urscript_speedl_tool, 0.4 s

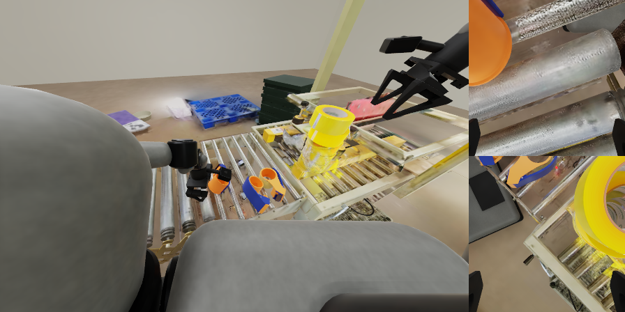R 370 127 317, -31 94 14, 40 0 91, 89. L -111 446 278, 1 100 -3, -1 -3 -100, 89. Base. Camera 544, 2 69 72, 100 -2 0

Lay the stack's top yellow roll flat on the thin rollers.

speedl(in_tool([0.000, 0.000, 0.000, 0.00, 0.00, 0.00]), a=5) # right
rq_move(2) # right
speedl(in_tool([0.000, 0.000, 0.000, 0.00, 0.00, 0.00]), a=5) # left
rq_move(3) # left
set_base([0.048, 0.006, 0.027])
